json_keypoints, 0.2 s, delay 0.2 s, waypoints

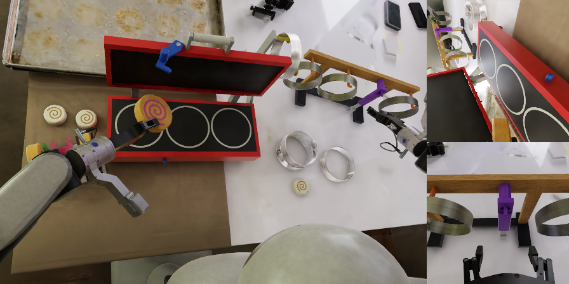R 461 -621 178, 76 -20 -62, -26 -96 0, 69. L 415 127 173, 52 -73 -43, -13 43 -89, 27. Camera 153 203 864, 29 -31 -91, -11 -95 29
{"right": {"points": [370.0, -596.5, 252.5, 472.8, -578.1, 178.5, 449.4, -663.9, 178.1]}, "left": {"points": [351.8, 214.7, 224.9, 411.6, 136.9, 151.9, 417.9, 116.5, 194.1]}}

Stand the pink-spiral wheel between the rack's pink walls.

{"right": {"points": [369.7, -596.7, 252.6, 472.5, -578.4, 178.5, 448.7, -664.6, 178.2]}, "left": {"points": [312.7, 329.1, 283.0, 391.4, 313.6, 193.2, 396.2, 296.6, 202.6]}}
